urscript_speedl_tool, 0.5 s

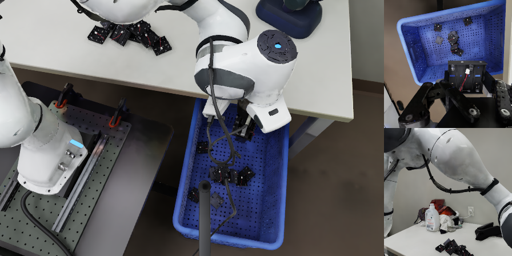R 143 717 302, 0 100 0, 35 0 94, 63. Camera 831, 0 92 39, 100 0 0

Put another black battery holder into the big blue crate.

speedl(in_tool([0.000, -0.001, 0.001, 0.00, 0.00, 0.00]), a=5)
rq_move(190)
